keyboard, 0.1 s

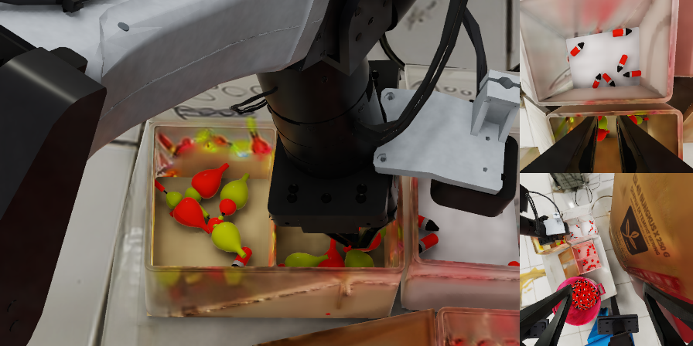R 253 397 213, 15 89 43, 95 -1 -31, 98. L 100 669 456, 28 96 7, -12 10 -99, 26. Camera 703, 5 81 58, 100 -6 0

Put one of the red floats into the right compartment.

L> a2 r4 s1 i1 e1 j2 x1
